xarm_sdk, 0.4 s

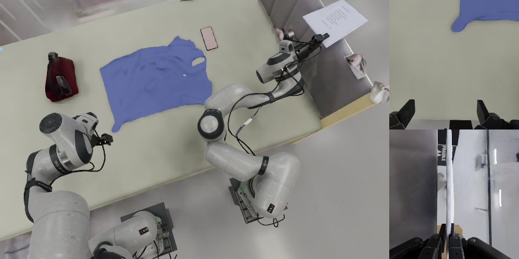R 526 -778 368, 20 -97 15, -1 16 99, 9. L 391 341 254, -1 0 -100, 1 -100 0, 89. Camera 76 3 1226, 25 -9 -96, -32 -95 0
right.set_servo_cartesian([526.5, -778.5, 368.2, 81.2, 1.5, 11.6])
right.set_gripper_position(87)
left.set_servo_cartesian([390.8, 340.8, 254.1, 179.8, 0.4, 0.3])
left.set_gripper_position(850)

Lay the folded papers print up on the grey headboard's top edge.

right.set_servo_cartesian([525.4, -778.7, 352.3, 81.3, 1.7, 11.6])
right.set_gripper_position(0)
left.set_servo_cartesian([391.1, 340.7, 254.3, 179.8, 0.4, 0.3])
